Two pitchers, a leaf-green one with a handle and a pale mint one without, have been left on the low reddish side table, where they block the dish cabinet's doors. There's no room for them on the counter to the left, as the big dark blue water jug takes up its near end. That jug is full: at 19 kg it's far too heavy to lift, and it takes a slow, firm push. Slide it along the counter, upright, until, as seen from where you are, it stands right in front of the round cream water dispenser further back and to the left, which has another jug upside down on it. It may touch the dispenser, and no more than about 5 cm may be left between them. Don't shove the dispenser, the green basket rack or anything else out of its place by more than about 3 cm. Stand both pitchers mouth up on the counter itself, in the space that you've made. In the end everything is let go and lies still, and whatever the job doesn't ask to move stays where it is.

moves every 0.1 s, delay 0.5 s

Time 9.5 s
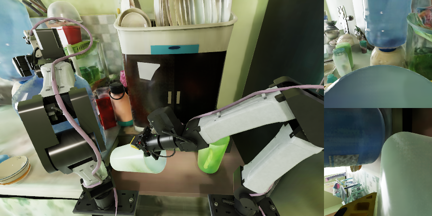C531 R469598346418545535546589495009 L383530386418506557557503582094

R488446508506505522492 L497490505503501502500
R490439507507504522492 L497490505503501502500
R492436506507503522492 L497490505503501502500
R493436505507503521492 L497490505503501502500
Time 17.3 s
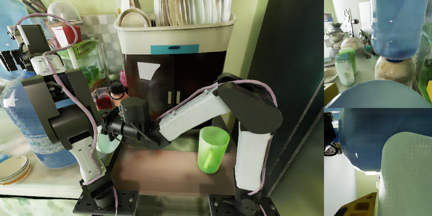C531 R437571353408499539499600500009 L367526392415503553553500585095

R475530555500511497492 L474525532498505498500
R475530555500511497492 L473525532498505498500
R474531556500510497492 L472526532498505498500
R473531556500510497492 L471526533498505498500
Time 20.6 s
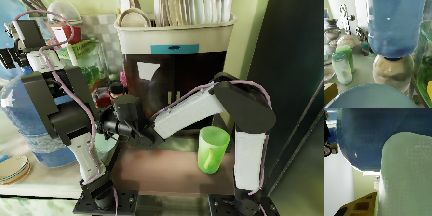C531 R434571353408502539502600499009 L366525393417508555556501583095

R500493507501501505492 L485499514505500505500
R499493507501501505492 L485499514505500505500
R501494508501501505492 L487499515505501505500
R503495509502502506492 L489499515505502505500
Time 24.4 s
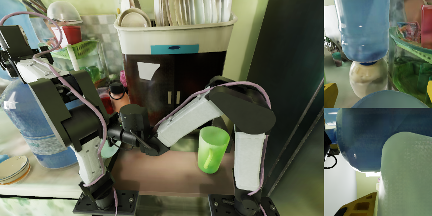C531 R437576351409499541499600500009 L370525392439500579579498561094

R505520508498501497492 L504505501499497501500
R503518505498500497492 L503504500
R502517504498500497492 L503504501
R502517504 L503504501
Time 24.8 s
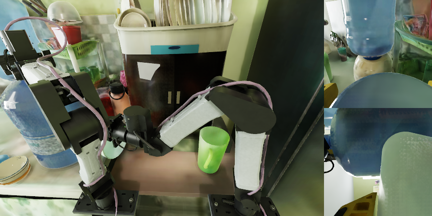C531 R440580354410502544502600500009 L371529391434503575575498566094

R502517504 L503504501
R502517504 L503504501
R502516504 L503504501
R501513502 L503504501
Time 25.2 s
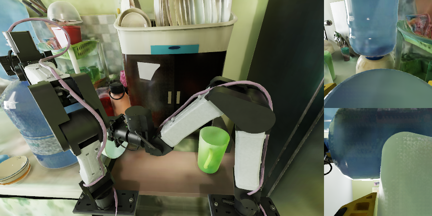C531 R441581355411503545503600499009 L371529391432502573573498568094

R500507500 L502504501
L501504500
R499498499 L500503500
L500503500
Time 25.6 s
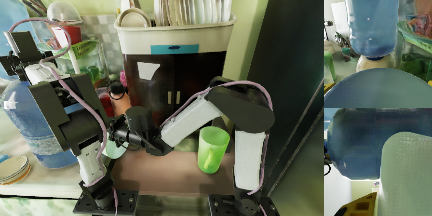C531 R441583356411504545504600499009 L371529391432501573573499568094

L499503500
L500503500
L499503500
L499503500
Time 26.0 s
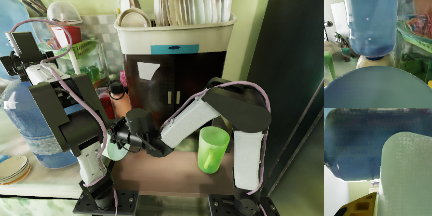C531 R442586357411506545506600498009 L372529392432501573573500568094

L499503500
L500503500
L500503500
R494499503 L498504502498500498500
R489499507501500501492 L496506504498500498500
R487498510 L493508507497500497500
R488494512501501502492 L491511510497500497500
R491490513502501502492 L489513512497500497500
R492489512502502503492 L487516514497500497500
R491489513502502503492 L486518515496500497500
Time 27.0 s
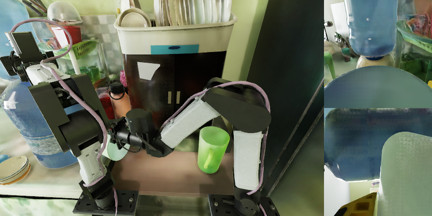C531 R441586357411507545506600497009 L372529392432501573573500568094

R489489515502502503492 L486519515496500497500
R488489515502502503492 L487518515497500497500
R488489516502502503492 L486519516497500497500
R487489517502502503492 L485520516497500497500
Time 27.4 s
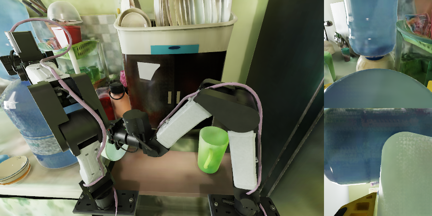C531 R439588358411508545507600497009 L372529392432502573573500568094

R486489517502502503492 L484521517497500497500
R486489518502503503492 L484522517496500497500
R486489518502503503492 L484523518496500496500
R485488518502503503492 L483523518496500496500
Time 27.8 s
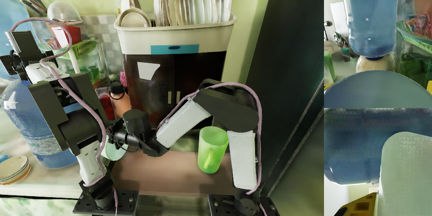C531 R439588359411508544507600497009 L372529392432502573573500568094

R485489518502503503492 L483523518496500496500
R484489519502503503492 L482523518496500496500
R484489519502503503492 L482523519496500496500
R483489519502503503492 L481523519496500497500
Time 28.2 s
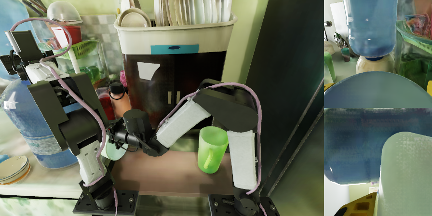C531 R439588359410507543507600497009 L372529392432502573573500568094

R482489520502504503492 L480523520497500497500
R481489520502504503492 L479523520497500497500
R480489521502504503492 L478523521497500497500
R479489522502504503492 L477523522497500497500
R477489523502504503492 L476523523497501497500
R476490524502504503492 L475523524497501497500
R474490525502504502492 L473523525497500497500
R473490526502504502492 L473524527497501497500
R473490527502504502492 L473524527497501497500
R473491528502505502492 L473524528497501497500
R474492529502505502492 L474525528497502497500
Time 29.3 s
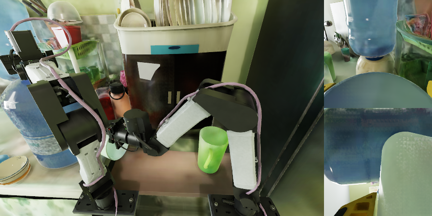C531 R438588359410507543507600497009 L371529392432502573573500568094

R475492530502506502492 L475526529497502497500
R475493531502507502492 L477526530497503496500
R477493533502508501492 L479527531496504496500
R478493534502509501492 L480528532496505496500
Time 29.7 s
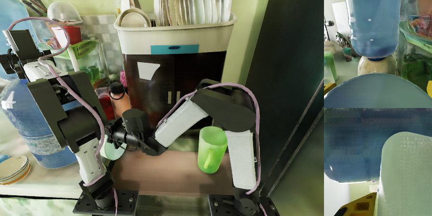C531 R437588359409507541506600497009 L369528393431502572572500569094

R478494536502509501492 L482528532496506496500
R478496537502510501492 L482528533496506496500
R477496537502510501492 L481529533496506496500
R476497538502510501492 L480529534497506496500
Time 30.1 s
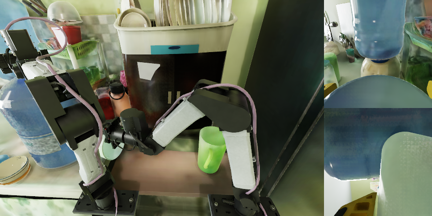C531 R434588358408506539505600497009 L366528393429501570570500571095

R475498539502510501492 L479529535497506496500
R475498540502510501492 L479529535497506496500
R475498541502510501492 L478529536497506497500
R476498542502511501492 L478529536497506497500
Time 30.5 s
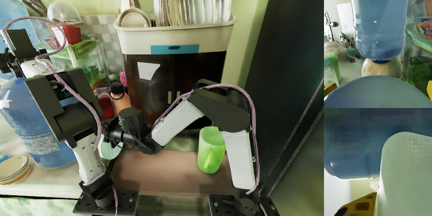C531 R433587358408506538505600497009 L364527393428502570570500572095

R476499543502512501492 L479530537497507497500
R478499545502513500492 L480530538497507496500
R480499546502513500492 L480530538497507496500
R480499548502514500492 L481531539497508496500
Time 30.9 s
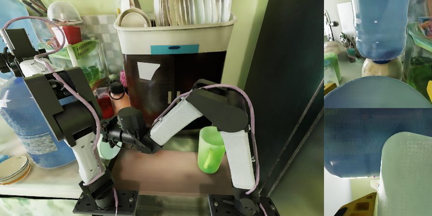C531 R432587358407506537505600497009 L363527394428502569569500572095

R481500548503514500492 L481531539497508496500
R482500549503515500492 L482531540497508496500
R482500550503516500492 L482532541497509496500
R482500552503516500492 L482532542497509496500
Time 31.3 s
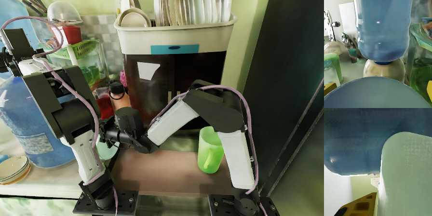C531 R429587358406506534505600496009 L361527394427502568568500573095

R483501553503516500492 L482532542497509496500
R500500500500500500492 L500500500500500500500
R500500500 L500500500500500500500
R505501500 L506503498
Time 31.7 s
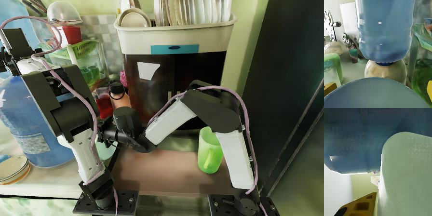C531 R427587357406506533505600496009 L359527394426502568568500574095

R504498501 L499505503
R506496499 L499503503
R506497499 L499502503
R505497500 L499502503
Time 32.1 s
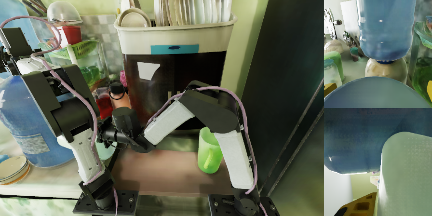C531 R427588358406507532506600496009 L360528393426504567567500574095

R505494500 L498499503
R504492500 L498498503
R504492500 L499498503
R506491500 L503499498
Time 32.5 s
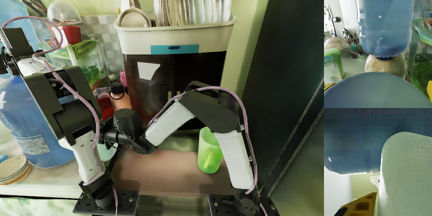C531 R428589357406507532506600496009 L361529392426506567568500574095

R507490500 L508499494
R510486500502503503492 L521499481500501500500
R511482500503505504492 L532497469
R511481501504507506492 L541493459
R510480502505508507492 L544484456503500503500
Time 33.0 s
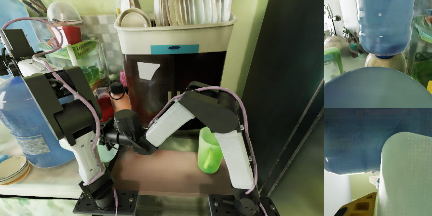C531 R428590357406508532507600496009 L362530392426507567568500574095

R507482500505506506492 L535481464504500504500
R505484497504504504492 L525482473504500504500
R503484497504502503492 L512488486503500503500
R503485497504501503492 L505493493
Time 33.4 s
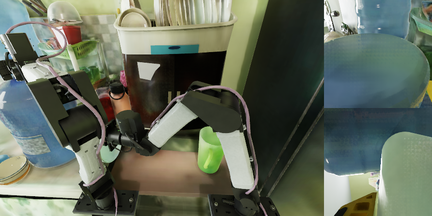C531 R431591357407508535507600496009 L368534388427510568568500573095

R502486497503501503492 L502492496
R502487497503500502492 L502488496503500503500
R501489497503500502492 L502486496503500503500
R501493498 L503485496503500503500
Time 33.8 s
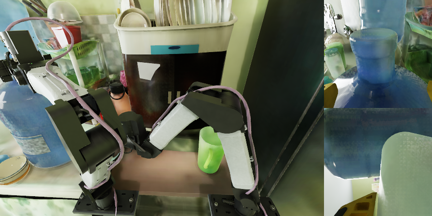C531 R433589358409504540503600497009 L379531377427507568568500573095

R500498499 L503486497503500503500
R500503500 L503486497503500503500
R500504500 L502487498503500503500
R499504500 L501489499502500502500
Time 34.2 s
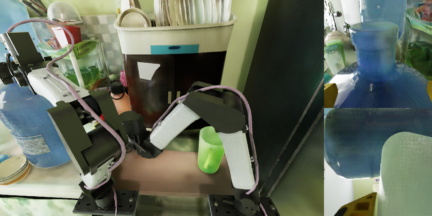C531 R433587358409502541502600499009 L379533377427509568568500573095

R499503500 L501491500
R499503500 L500495500
R499502500
R499502500 L499502501
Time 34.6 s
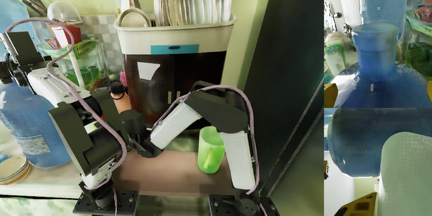C531 R433585357409500541500600501009 L379532376427508568568500573095

R499502500 L499502501
R499502500 L499502501
R499502500 L499502501
R499502500 L499502501
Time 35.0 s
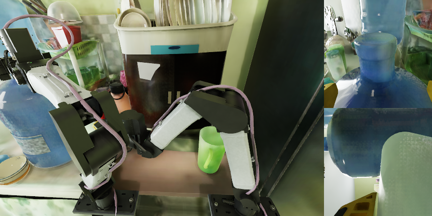C531 R433585357409500541500600501009 L379529376427505568568500573095

R499502500 L499502501
L499502501
R499502500 L499502501
L499502501
R500502501
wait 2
L504503495500499500460
L507505491499499499460
R499502500 L517508481499499499460
R498503500 L526512473499499498460
R497503501 L537524464500500497460
R497503501 L542534461500502496475
R496503501 L539549468501505497492
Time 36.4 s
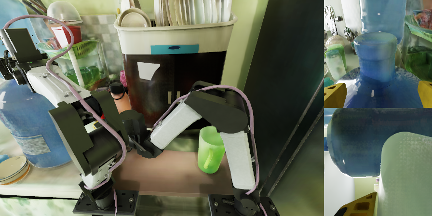C531 R433585357409500541500600501009 L379529376427505568568500573065

R495504501 L534557477503507499500
R494503501499499499492 L522566491503508501500
R494502501 L511568500503508502500
R493500501 L502556507503506504500
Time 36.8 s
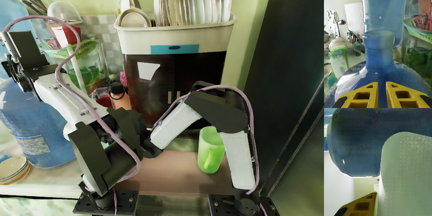C531 R433585357409500541500600501009 L388529366426501567567500574004

R494500501 L498543509504505507500
R493501501 L496526510504504507500
R494502501 L497516509503502506500
R494501501 L499503507502502505500
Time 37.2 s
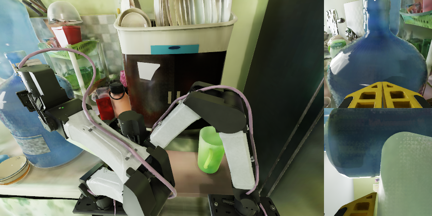C531 R433586358409501541501600500009 L398547357428498570570498572000

R494501500 L498500506502501504500
R495500500 L498502503
R495500500 L499506502
R495499500 L499506501
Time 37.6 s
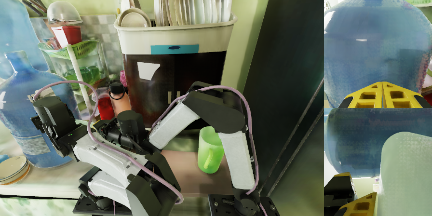C531 R432587358409501541502600500009 L397565359431498572572498569000

R495499499 L499507501
R496499499 L499508501
R498500499 L498509500
L498508500
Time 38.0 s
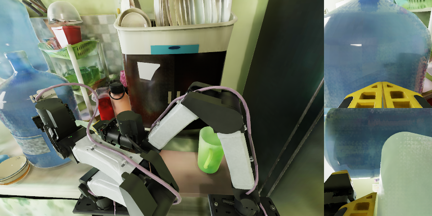C531 R431587358409502541502600500009 L397564361433493574574500567000

L499505500
L499502500
hold
hold
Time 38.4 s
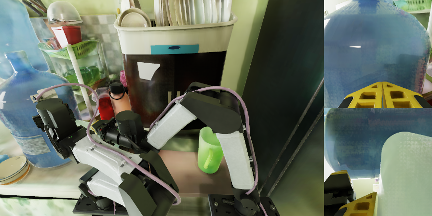C531 R431587358409501541501600500009 L397564361433492574574500567000

R497500502 L497502503
R493500504 L494502507499500499500
R493499506 L494503508
R495499507500500501492 L495502507499501499500
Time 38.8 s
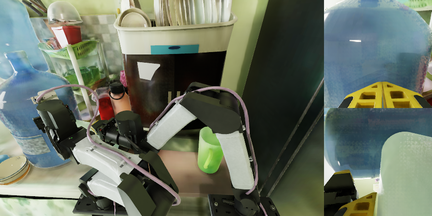C531 R430587358409501541501600500009 L396566361432493573574499568000

R497499507 L497497504
R496498508 L498496503
R495498507 L498497504500500501500
R494497508 L497498505
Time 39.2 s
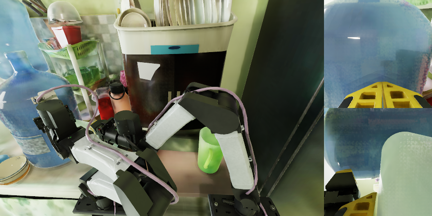C531 R429587358409501541501600500009 L395567363432495574574499568000

R494497509501500501492 L497499505
R493496509 L496499506500501500500
R493496510 L496500507
R493496510 L496500507
R493496510 L496500507
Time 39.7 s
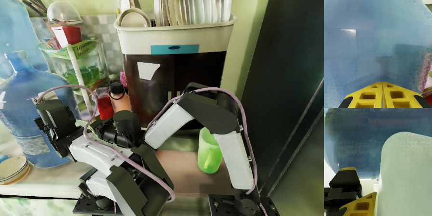C531 R428587359409501541501600500009 L394569364432497574574498567000

R493496511 L496501508
R492496511 L495500508
R492496511 L495501508
R492496511 L494500509
R491496512 L494500509
R491496512 L493500509
R490496512 L493500510
R489496513 L492500511
R489496514 L491500511
R500500500500500500492 L500500500500500500500
L500500500
R501500500 L503502497
R503500502 L503502497
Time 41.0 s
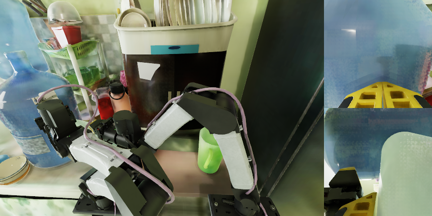C531 R428587359409501541501600500009 L394569364432497573573498568000

R503500502 L503502497
R507500499 L502503499
R507500499 L501504500
R507500499 L501504499
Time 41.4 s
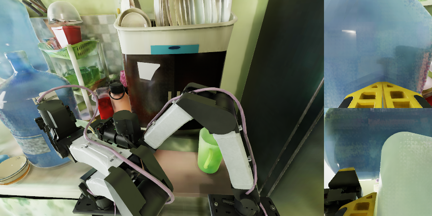C531 R428587359409501541501600500009 L395568364432496574574499568000

R506500499 L501503499
R506500499
R506500499
R506500500
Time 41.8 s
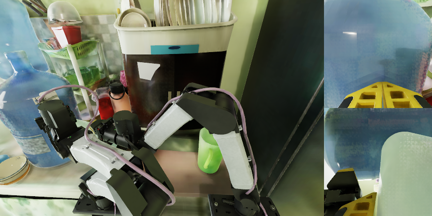C531 R428587359409501541500600500009 L395568363432495574574499568000

R506499500
R505497500
R504493500
R503490501
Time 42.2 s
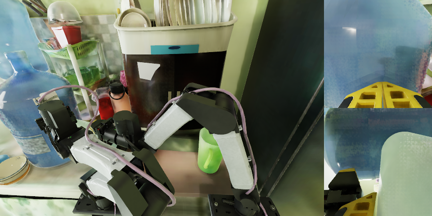C531 R428587359409501541500600500009 L395569363432497574574498568000

R502491501
R501495501
hold
hold
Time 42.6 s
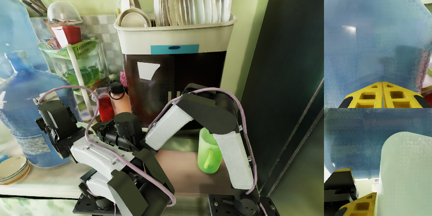C531 R429589359409503541503600499009 L395569363432497574574498568000

hold
R500502499 L501498499
R500502499 L502498498
R500502498 L504489496503500503500
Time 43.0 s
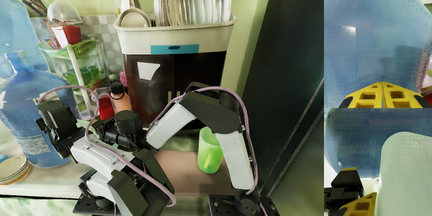C531 R430586358409501541501600500009 L395569363432497574574498568000

R500502498 L504481495506499506500
R500501498 L503475495509498509500
R500501498 L501469497511498512500
R500500498 L500474499510499510500
R499499498 L499479499509499508500
R499499498 L499486500506499504500
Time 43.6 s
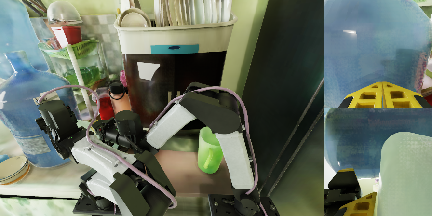C531 R430587358409501541501600499009 L396568363432495574574499568000

R499499498 L499492500504499502500
R499499498 L499494500503500501500
R499499498 L498495499
L498497499
